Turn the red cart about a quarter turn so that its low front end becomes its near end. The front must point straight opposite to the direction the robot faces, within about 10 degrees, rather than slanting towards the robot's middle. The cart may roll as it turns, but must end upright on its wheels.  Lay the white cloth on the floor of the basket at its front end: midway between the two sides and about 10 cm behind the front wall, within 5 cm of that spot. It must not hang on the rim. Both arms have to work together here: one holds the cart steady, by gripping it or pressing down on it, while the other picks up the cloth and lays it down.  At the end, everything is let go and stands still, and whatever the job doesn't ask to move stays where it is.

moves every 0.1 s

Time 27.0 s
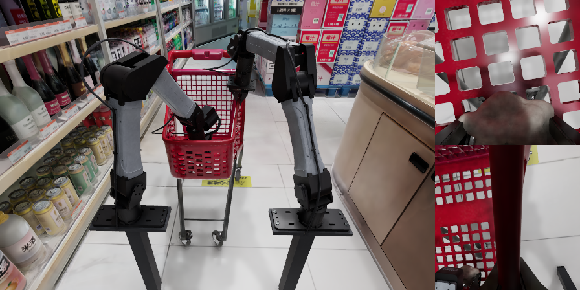C534 R519592464493597522598511486010 L482641431507596527598498482056

L498503499
hold
hold
hold
L500500500500500500524
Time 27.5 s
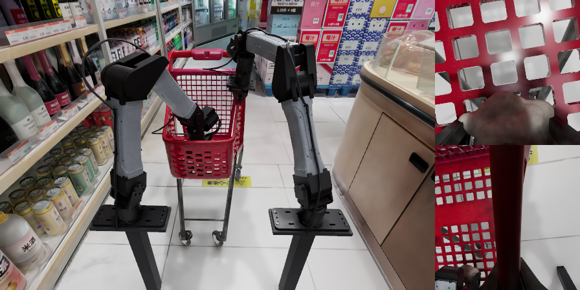C534 R519592464493597522598511486010 L482642431506596527598499482056

L500500500500500500524
L500500500500500500513
hold
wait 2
L501489500
L500479500
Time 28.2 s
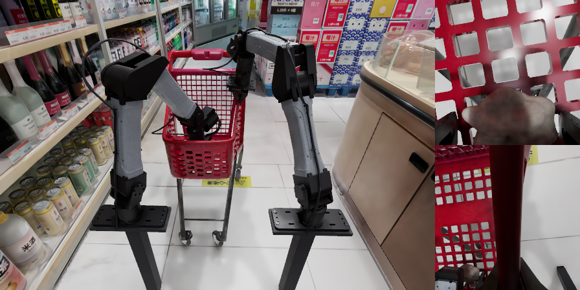C534 R519592464493597522598511486010 L481642429504597525598500482078

R500500500500500500526 L502463503
R500500500500500500526 L508447511505500496500
R501500500500498499518 L511445516507500494500
R503496502502495498526 L509444516508500494500
R503495502503495498526 L503445511506500495500
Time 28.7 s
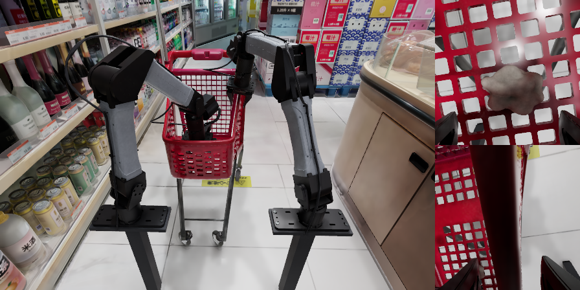C534 R518593463492598520597512481053 L480629428503597522598501482078

R502495502503495498513 L501443510506500496500
R502491501503495498500 L500440512507500495500
R502486500504496499500 L498440513507501495500
R502482499504498500500 L495440512507500495500
R503471497506499501500 L493433511507501495500
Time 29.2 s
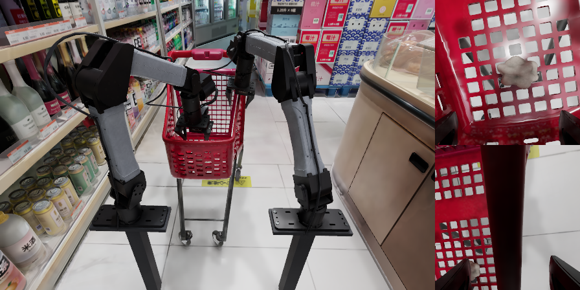C534 R519593462492598518598511485060 L478610428502597522598502482078

R503460496508500502500 L492426509507501495500
R503447496511500503500 L492424510508501494500
R504437496514500504500 L492426509508501494500
R504438497514500504500 L493438507506501494500
R504445497513500504500 L495447506506501495500
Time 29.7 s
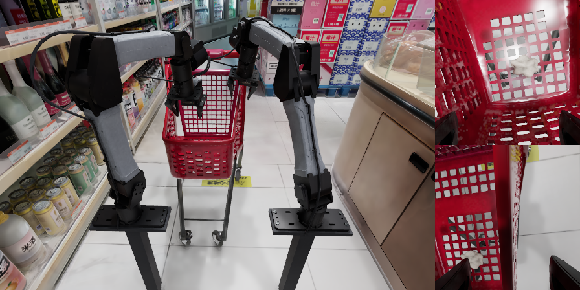C534 R520582460490597523598513485060 L473587429502597525598502482078

R503461499510500503500 L498464504505501495500
R502472499508500502500 L500478504504501495500
R502477500506500501500 L500487502502501496500
R502478500506500501500 L500488501502501496500
R502479501507500501500 L501488501502501496500
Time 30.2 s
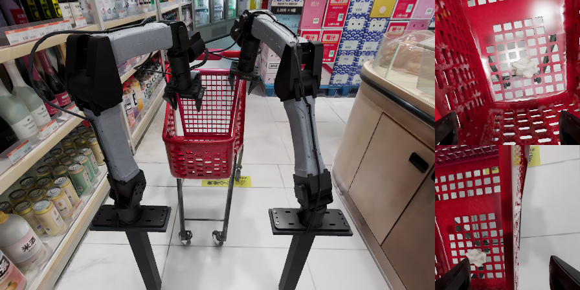C534 R520577459489596525598515486060 L472582430503596527598502482078

R502483501506500501500 L501488502503501496500
R502483501506500501500 L501489501502501497500
R502486500505500501500 L501492500
R501490501504500500500 L501494499
R501495501 L500497499
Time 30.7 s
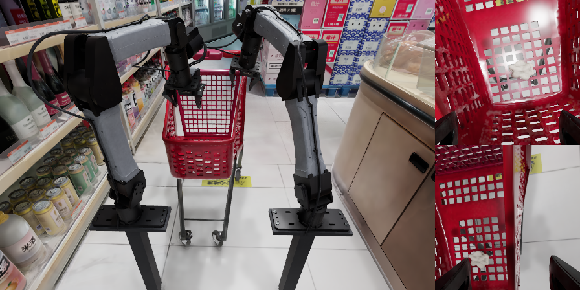C534 R520573459488595530598516487060 L473580430506596528598499481078

L500498499
hold
R499502500
R499502500
R499502500
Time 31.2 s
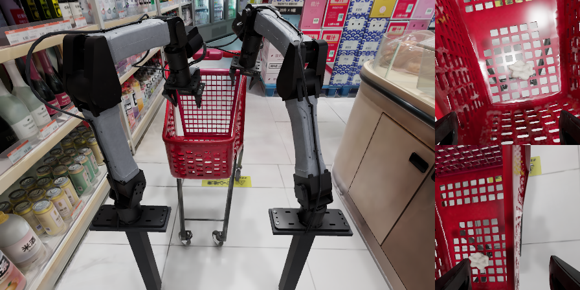C534 R521572460489594531598516487060 L473579430506596529598499481078

R499503500
R499503500
R499503500
R499502500
R499502500
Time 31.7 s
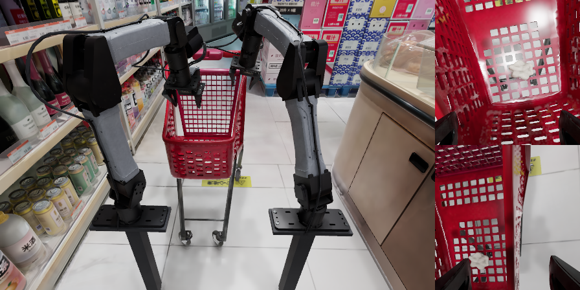C534 R521572460489594531598516487060 L473579430506596529598499481078

R499502500
R499502500
R500502500
R500502500
R500502500
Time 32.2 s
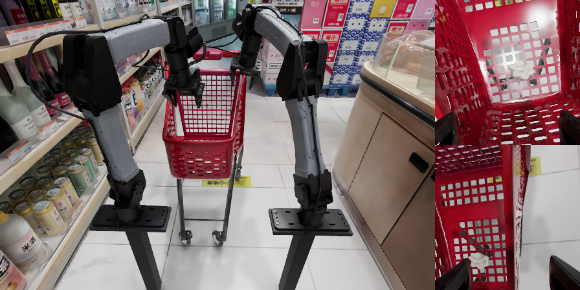C534 R521572460489594531598516487060 L473579430506596529598499481078

R499502500
R499502500
R499502500
R500502500
R500503500
done
